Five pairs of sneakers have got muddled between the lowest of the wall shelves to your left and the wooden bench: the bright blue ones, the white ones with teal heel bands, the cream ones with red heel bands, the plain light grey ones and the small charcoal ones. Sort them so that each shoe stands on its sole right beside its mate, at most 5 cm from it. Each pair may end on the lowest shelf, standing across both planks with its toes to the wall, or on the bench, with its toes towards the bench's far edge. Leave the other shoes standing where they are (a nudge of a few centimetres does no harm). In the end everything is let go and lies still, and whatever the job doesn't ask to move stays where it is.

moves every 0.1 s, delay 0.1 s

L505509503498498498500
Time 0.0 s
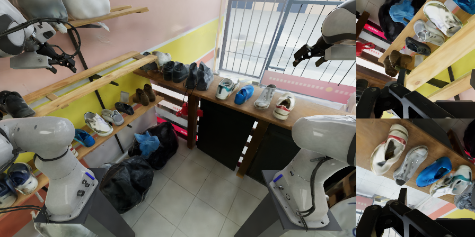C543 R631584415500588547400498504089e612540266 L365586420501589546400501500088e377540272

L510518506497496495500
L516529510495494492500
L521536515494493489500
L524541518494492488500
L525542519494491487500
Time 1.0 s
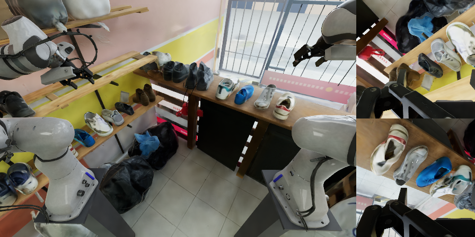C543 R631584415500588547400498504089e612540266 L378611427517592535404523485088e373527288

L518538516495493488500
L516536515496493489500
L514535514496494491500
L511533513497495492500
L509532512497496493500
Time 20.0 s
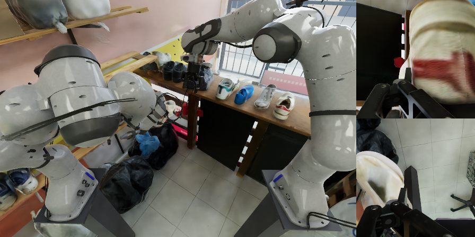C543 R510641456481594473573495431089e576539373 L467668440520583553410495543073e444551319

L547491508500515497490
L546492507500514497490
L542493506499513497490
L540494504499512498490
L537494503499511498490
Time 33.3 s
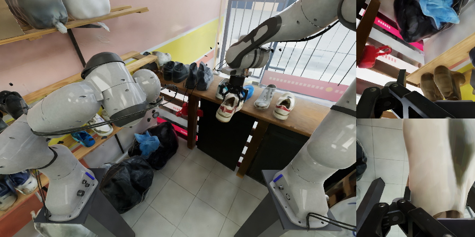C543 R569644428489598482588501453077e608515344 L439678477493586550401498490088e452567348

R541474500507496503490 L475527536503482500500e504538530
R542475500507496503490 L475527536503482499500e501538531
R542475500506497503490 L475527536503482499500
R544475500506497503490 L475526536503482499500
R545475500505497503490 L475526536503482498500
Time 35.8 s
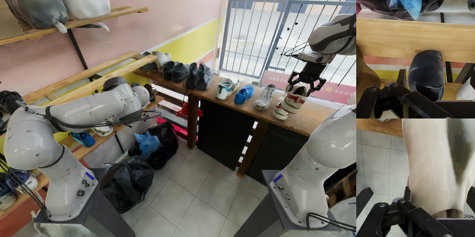C543 R650628424484598491588510454077e643519320 L392717513466587536440509421088e433606391

R552490521501500497490e523508515 L503503513503500500500e487497512
R553492523501500497490 L505500512503500499500
R552492523501501497490 L508496510503500498500
R546491523501501497490 L508493509503500497500
R541490523501501497490e525513513 L509493508503500497500
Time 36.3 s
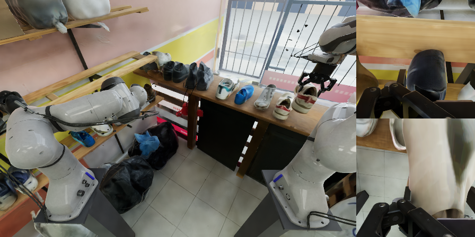C543 R666632426486598489588507452077e650521324 L391719515465586536440509421088e429607394

R536490524501500497490e527515511 L507494506502500498500
R533491524502501497490 L504496504e494488507
R531493525502502498490 L501498501e494490506
R531494525502503497490e532521508 L499501500
R530494526502503496490e534524508 L497501498
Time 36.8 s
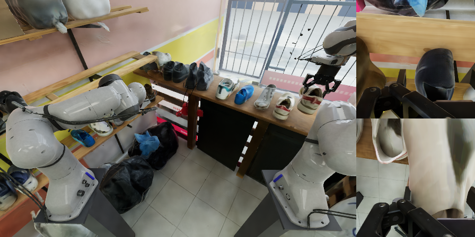C543 R675636428489598485588503453077e658526329 L393717517467586538440512421088e428604395

R528495528502504497490 L498501497
R527496529502504498490 L499502497
R528497528502504498490e532528511 L499501497
R529496528502504497490e530528511 L498500498e498495502
R528496529502504497490 L498500498e498494503
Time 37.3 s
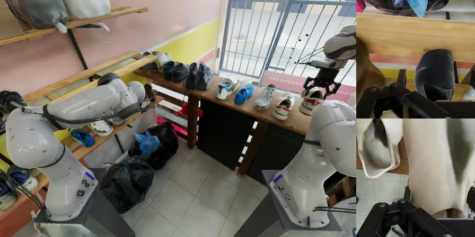C543 R681642431492598482587499451077e667533332 L393718517467586538440512421088e427603396

R528497530502505498490 L498500498
R530497529502505497490 L498499499
R530496529501505496490e519524516 L499498500
R531495529501504496490e518524515
R530495529502504496490
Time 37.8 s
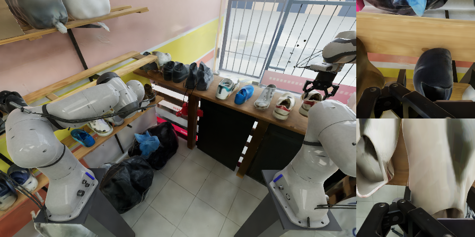C543 R686649434493597479586496449077e675542337 L392718517466586538440511421088e427602396

R529495528503505497490
R527491525503504497490
R525488522503504497490e508513507 Le496496503
R523486521503503496490e507512505 Le496495503
R522486520504503496490
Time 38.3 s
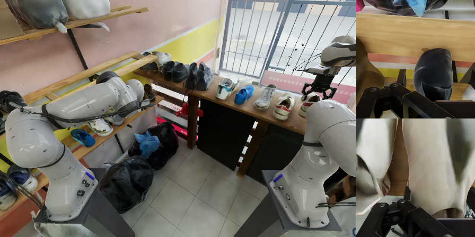C543 R689654437492597477585494448077e680548340 L393718517466586538440511421088e427601397

R519484520504503497490
R519483519504503497490
R519483518504503497490
R520484518504503496490e503505501
R520483517504503496490e503505500
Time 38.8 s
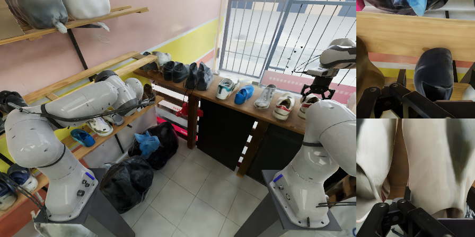C543 R689657438492597477585494448077e682552341 L393718517466586538440511421088e426600397

R519481517505503497490
R518478518505503497490
R518476517505503497490
R519474517505503497490
R519473517505503497490
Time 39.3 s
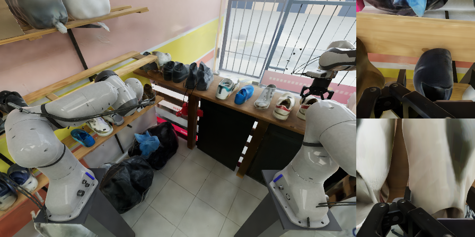C543 R689659439492597477585494447077e683554341 L392718517466586538440511421088e426600397

R517476514504502497490
R511484507502501498490
R506493501
R502499498
R500502497
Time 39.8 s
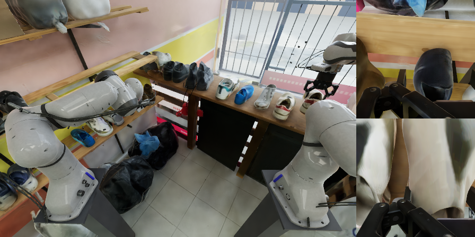C543 R694652443494598481583495445077e683554341 L392718517466586538440511421088e426600397

R499502498
R499502498
R499502498
R500501498
hold
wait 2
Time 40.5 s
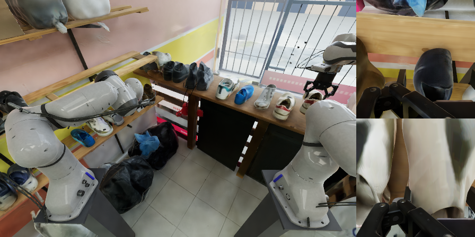C543 R694653442494598480584494446077e683553341 L392718517466586538440511421088e426600397

hold
hold
hold
hold
hold
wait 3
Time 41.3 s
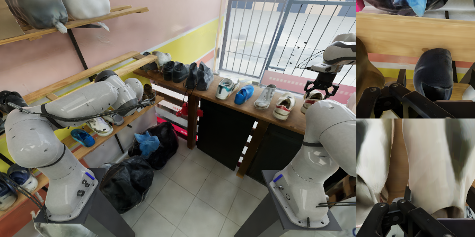C543 R694653442495598480584493446077e683553341 L392718517466586538440511421088e425601398

R499501501
R499501501 L493503504500497500500
R499501502 L485506508500495500500
R499500502 L479512513500496500500
L475519518
R498511502501502501490 L475524523
R498521502501503501490e509516500 L477528525
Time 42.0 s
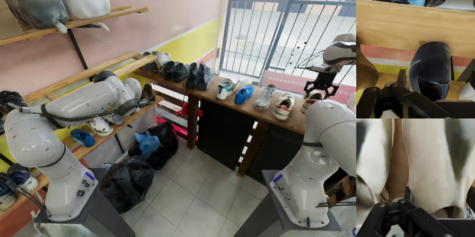C543 R694653442495598481584494446077e683553341 L386720519465586537444512418088e422603400

R497530501500504501490e511521502 L481527524e463531516
R496534503500504501490 L486525522e465528514
R494532506501504502490 L492521518
R494528508501504502490 L496518515
R495524508501504502490 L498517512
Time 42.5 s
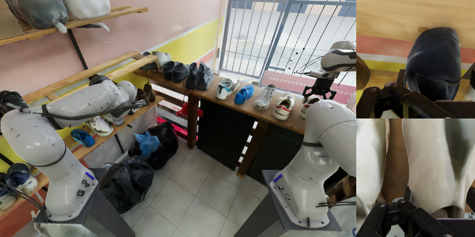C543 R694662440494598480583494445077e685556341 L378725525464585538444512418088e413609404

R496520508501503501490 L500517510
R497515508501503501490 L501516507
R497514508 L502514505e483510505
R497514508 L503512504e485507505
R497515508 L503510503
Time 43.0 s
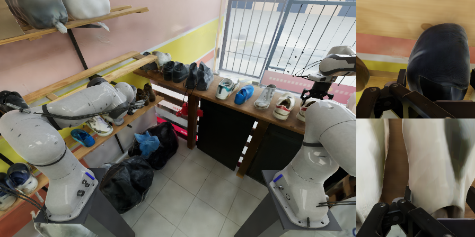C543 R694667440493598481583495444077e686559342 L377728527463585537443511418088e409612405

R497516508 L503507503
R496514508 L504505503
R496511508 L504505502
R497508508 L502505501
R497506508501502500514 L500504499499500500460
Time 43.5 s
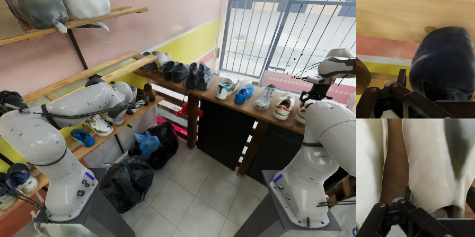C543 R694669440493598481583495444077e686560342 L378728528465586537443512418088e407613406

R497506508501502500512 L499504499499500500460
R497505507501502501512 L499503499500500500460
R497504506500502501505 L500502499500500500467
R497504503 L499502499500500500474
R498503500 L498503499500500500475
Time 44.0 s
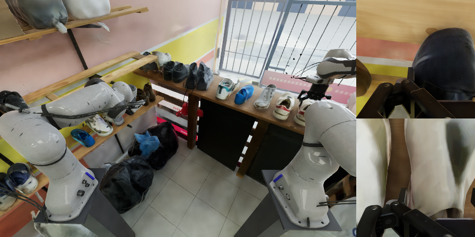C543 R693670443493598482581495442089e687562343 L378728528465586536444512418068e406613406

R499501498 L498503499500500500475
R499500497 L498503499
R499499497 L498503499
R499499497 L498503499
R499499497 L498503499
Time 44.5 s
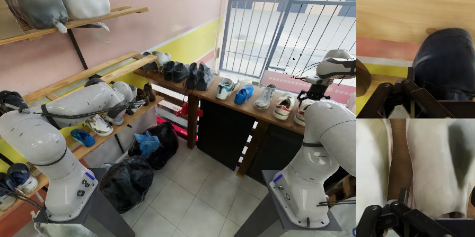C543 R693671443493598482581495442089e687563343 L378728528465586536444512418068e406613406

R499499498 L498503499
L498503499
L498503499
L498503499
L498503499
L498503499
L498503499
L498503499
L498503499
L498503499
L498503499
L498503499
L498503499
R501494500 L502497496
R501488501 L506492493
R502478503 L512484488501501500490
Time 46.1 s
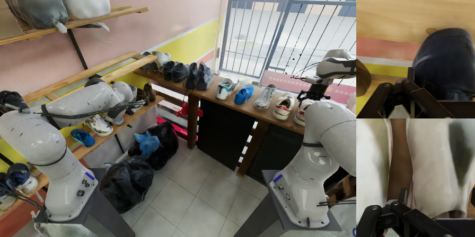C543 R693670443493598481581495442089e687563343 L378728528465586536444512418068e407612406

R503470504 L518477482502501500490
R504463505 L524474476505502500490
R505459506 L527472471507502500490
R505459506 L524475469508502500490
R504461506499501500500e492485502 L519477469508502500490
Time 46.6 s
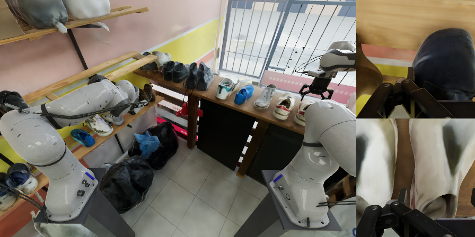C543 R693659445492598482581496441089e686561342 L387725525468584543440517422068e414608404

R498467508499508500500e492487504 L514479470508501500490e530467486
R491472511499515501500 L511479472508501500490
R487481512499522501500 L511478473508501499490
R484487512499525500500 L511477474508501499490
R484491513498526500500 L513477474508501499490
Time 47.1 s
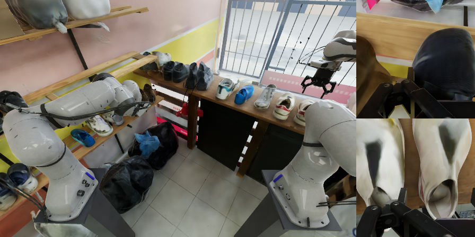C543 R690650449488598484569497428089e685558343 L395723518471580552438526426068e422603399

R484493515499527499500 L513477474509501500490
R485494517500527499500 L513478474509501500490
R486494518500528499500 L512478474509500499490
R486495517500528499500 L511477474509500499490
R486496516500528498500 L510476475509500499490
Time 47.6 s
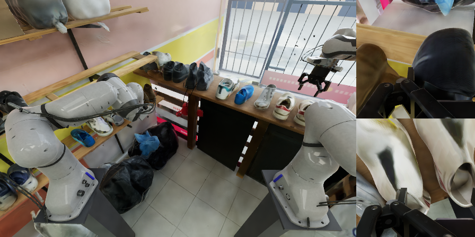C543 R684648453482598487542496409089e684557344 L403721512474575561436534431068e429602395

R487497516500528498500 L509475475508499499490
R487498515500528498500 L508474475508499499490
R487499514500528498500 L508473475507498500490
R488500514500528497500 L507473474507498500490
R488500513500528497500e491485503 L506472474507498500490
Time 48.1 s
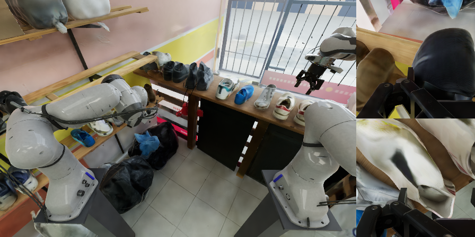C543 R678647458478597494509496401089e683556345 L410720506476571566436540434068e435601390

R489500513500528497500e490485503 L505471474507497500490
R488500512500528498500 L503470473506497501490
R488500512500528498500 L502470473505496501490
R488500511500528498500 L501468474505496501490
R490500511500528497500 L500467475505496501490
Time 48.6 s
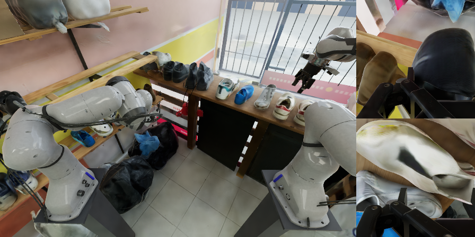C543 R672646462477597501476495403089e682554345 L416718498477569568438543435068e441600383

R491501510500528497500 L498465475505496502490
R491501510500528497500 L497465475504496502490
R491501509499528497500 L496465474504495502490
R491502509499528496500 L496465474503494502490
R492502510499528496500 L495465473502494503490
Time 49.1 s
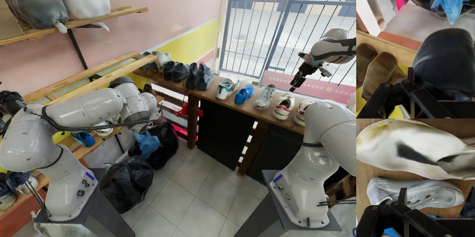C543 R666646466478597508445494416089e680550345 L420715490475568569439544434068e446598374

R492502510499528496500 L495466473501494503490
R493501510500528496500 L494465473501493502490
R494501510500528496500 L493465473501493502490
R494501509500529496500 L492465473500493502490
R495502508499529496500 L492465473500493502490
